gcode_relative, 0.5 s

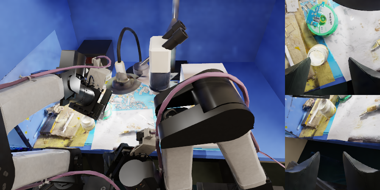R 92 131 45, 83 54 -11, 36 -68 -63, 40. L 231 218 84, 61 -14 -78, -38 -91 -13, 66. Camera -246 -7 557, 77 9 -63, 8 -100 -4

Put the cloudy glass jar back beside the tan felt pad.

T1 G91 G1 X0.0 Y0.0 Z0.0 A0.0 B0.0 C0.0 S40.2
T2 G91 G1 X6.8 Y20.1 Z-12.3 A-1.9 B4.3 C7.9 S65.9
